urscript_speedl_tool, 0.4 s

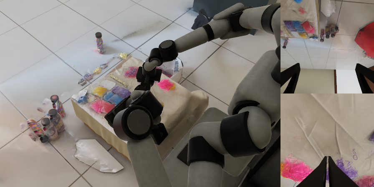R 41 884 754, 2 100 -1, -98 2 21, 3. L -47 591 408, -42 83 37, -64 2 -77, 89. Camera 921, 0 78 63, 100 0 0

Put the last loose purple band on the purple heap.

speedl(in_tool([-0.099, 0.025, 0.015, -0.01, 0.00, 0.30]), a=5) # right
rq_move(253) # right
speedl(in_tool([0.000, 0.000, 0.000, 0.00, 0.00, 0.00]), a=5) # left
rq_move(2) # left
